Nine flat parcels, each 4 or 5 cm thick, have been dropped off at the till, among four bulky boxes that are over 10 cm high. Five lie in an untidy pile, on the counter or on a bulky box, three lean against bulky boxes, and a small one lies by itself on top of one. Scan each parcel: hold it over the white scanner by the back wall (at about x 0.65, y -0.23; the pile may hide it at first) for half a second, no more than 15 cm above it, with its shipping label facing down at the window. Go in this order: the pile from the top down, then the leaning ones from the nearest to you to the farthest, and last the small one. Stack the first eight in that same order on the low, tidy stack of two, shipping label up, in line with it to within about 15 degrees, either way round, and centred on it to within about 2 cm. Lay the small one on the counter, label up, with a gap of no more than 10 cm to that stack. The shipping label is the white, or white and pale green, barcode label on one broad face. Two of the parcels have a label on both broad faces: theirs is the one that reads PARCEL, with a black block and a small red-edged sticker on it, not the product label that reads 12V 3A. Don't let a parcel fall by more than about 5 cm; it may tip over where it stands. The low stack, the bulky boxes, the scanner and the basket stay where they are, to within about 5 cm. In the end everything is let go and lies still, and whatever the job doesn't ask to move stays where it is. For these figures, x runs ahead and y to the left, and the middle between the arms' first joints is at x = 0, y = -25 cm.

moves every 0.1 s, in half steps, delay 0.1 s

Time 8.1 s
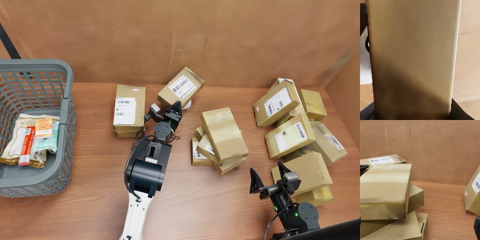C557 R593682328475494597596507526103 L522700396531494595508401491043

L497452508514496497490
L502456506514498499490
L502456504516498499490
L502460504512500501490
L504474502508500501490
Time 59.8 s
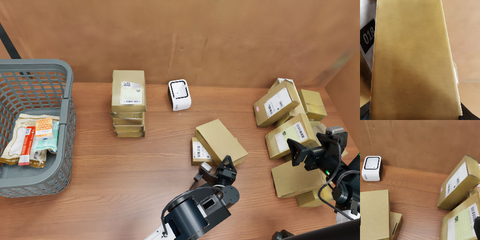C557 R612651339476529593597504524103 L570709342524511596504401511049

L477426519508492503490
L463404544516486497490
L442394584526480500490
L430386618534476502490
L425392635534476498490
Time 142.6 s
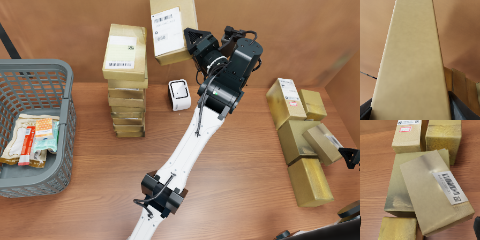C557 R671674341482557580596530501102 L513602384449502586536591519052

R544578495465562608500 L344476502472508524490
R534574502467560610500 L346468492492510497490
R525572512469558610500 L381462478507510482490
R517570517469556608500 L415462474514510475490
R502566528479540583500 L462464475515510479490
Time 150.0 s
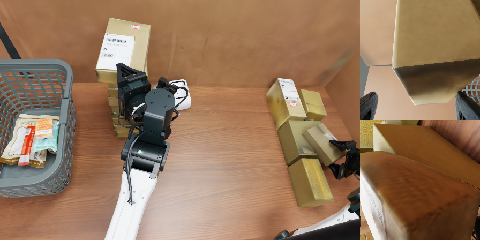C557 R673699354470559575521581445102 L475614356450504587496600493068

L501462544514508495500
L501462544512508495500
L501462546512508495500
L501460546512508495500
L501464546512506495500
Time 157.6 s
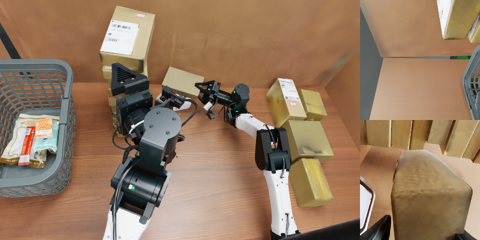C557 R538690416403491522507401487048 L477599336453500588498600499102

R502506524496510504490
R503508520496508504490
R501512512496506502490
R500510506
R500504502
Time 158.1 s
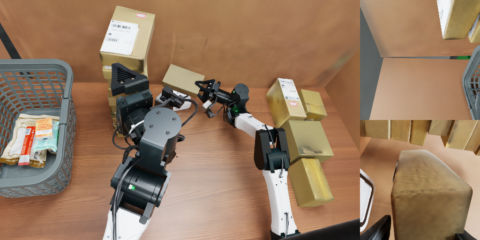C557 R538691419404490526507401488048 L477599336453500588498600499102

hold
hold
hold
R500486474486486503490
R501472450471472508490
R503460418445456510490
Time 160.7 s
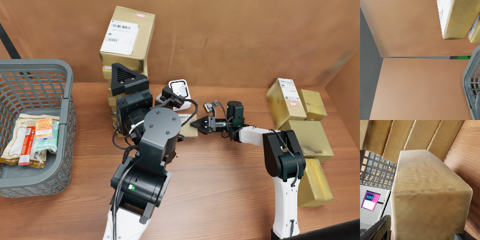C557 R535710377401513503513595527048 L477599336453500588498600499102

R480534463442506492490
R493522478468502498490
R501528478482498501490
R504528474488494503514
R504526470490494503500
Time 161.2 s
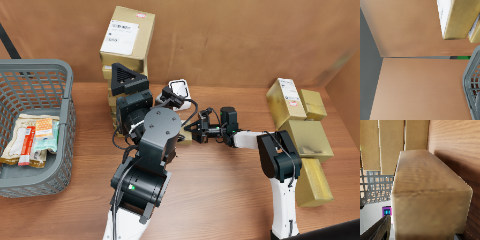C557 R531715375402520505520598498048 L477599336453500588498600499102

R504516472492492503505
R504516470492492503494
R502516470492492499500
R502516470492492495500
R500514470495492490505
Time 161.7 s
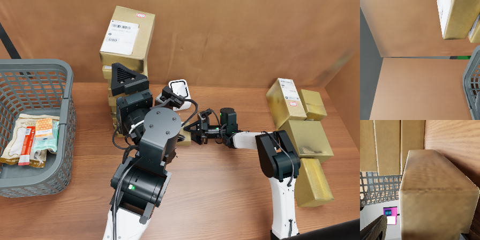C557 R531717374402520505520598495055 L477599336453500588498600499102

R495502478505492488505
R493498480507494482510
R493498482507494478507
R493498484508496474507
R493496486512496475500
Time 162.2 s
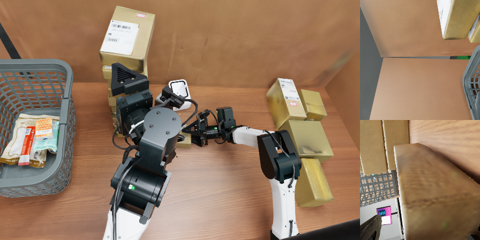C557 R530719373405532502532594492065 L477599336453500588498600499102

R493496488514496477500
R495496488511496479500
R497496488509496487500
R499496488509496493500
R499494488506496496500
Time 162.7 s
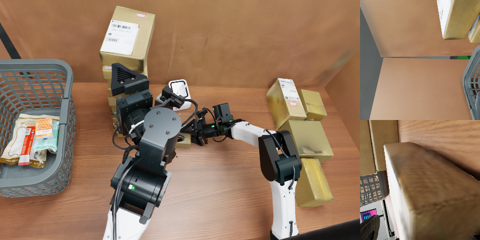C557 R529719372410544502544590494068 L477599336453500588498600499102

R499492488506496496500
R517492489504496496500
R537494490
R552494497
R560492502
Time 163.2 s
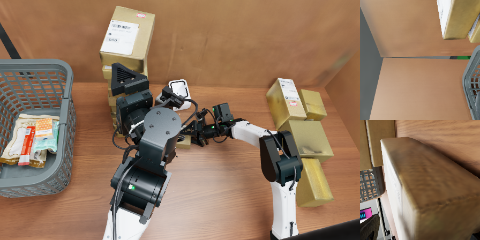C557 R530719370412547500547588496068 L477599336453500588498600499102

R566482496
R567470488506500502500
R569444456506500502507
R567420424508498503507
R562420404510496505523
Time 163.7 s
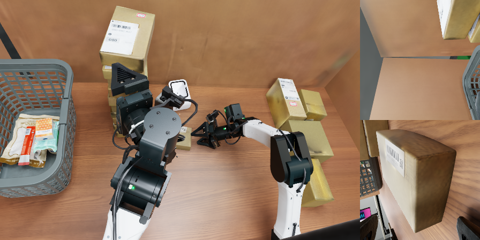C557 R543716366413550500550587493073 L477599336453500588498600499102

R559434398511496509520
R548476411505498510518
R537506426499498512510
R521512453495498514505
R510500475497498514500
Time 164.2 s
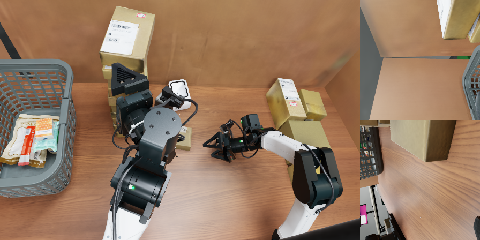C557 R553709350414551502551586497102 L477599336453500588498600499102

R503486488501498514500
R503486488501498514500
R503486488499498514500
R503486488499500512500
R501488492499500510500
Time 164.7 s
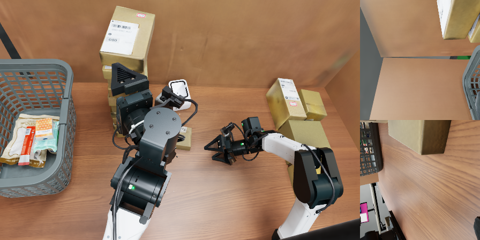C557 R553709349413549501549587498102 L477599336453500588498600499102

R498490494499500508500
R500492498
R500496498
hold
hold
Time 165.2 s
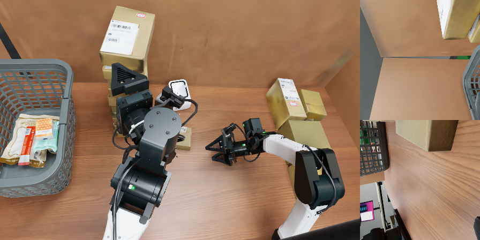C557 R553708348411545501545589498102 L477599336453500588498600499102

hold
hold
hold
hold
hold
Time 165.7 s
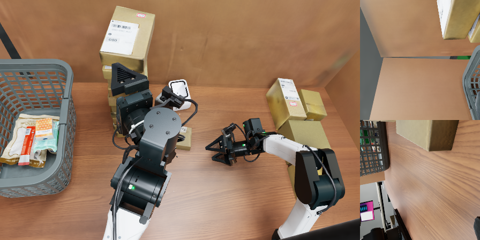C557 R553708348411545501545589498102 L477599336453500588498600499102

hold
hold
hold
hold
hold
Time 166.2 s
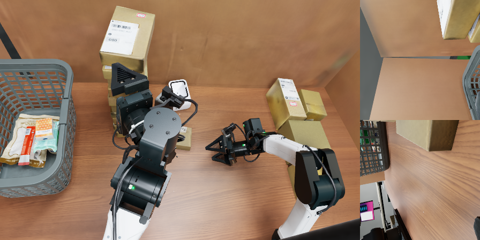C557 R553708348411545501545589498102 L477599336453500588498600499102

hold
hold
hold
hold
hold
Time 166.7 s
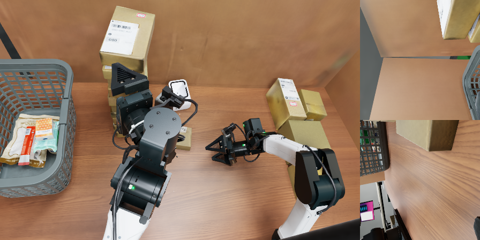C557 R553708348411545501545589498102 L477599336453500588498600499102

done
